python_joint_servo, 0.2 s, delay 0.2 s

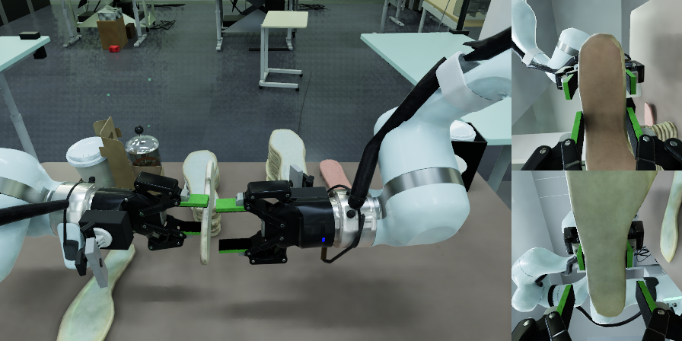R joints 25 -1 8 -146 116 106 -55, 325 66 186, -6 100 0, -3 0 -100, 75. L joints -34 -7 25 -153 -92 95 -120, 356 95 183, -6 -100 0, 0 0 -100, 52. Camera -81 16 562, 83 0 -56, -1 -100 0
right.servo_j([0.433, -0.011, 0.145, -2.553, 2.027, 1.848, -0.964])
right.gripper.move(0.075)
left.servo_j([-0.588, -0.124, 0.431, -2.669, -1.598, 1.661, -2.103])
left.gripper.move(0.052)

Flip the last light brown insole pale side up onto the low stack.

right.servo_j([0.457, 0.014, 0.165, -2.527, 2.069, 1.877, -0.966])
right.gripper.move(0.031)
left.servo_j([-0.589, -0.124, 0.431, -2.669, -1.600, 1.661, -2.101])
left.gripper.move(0.012)
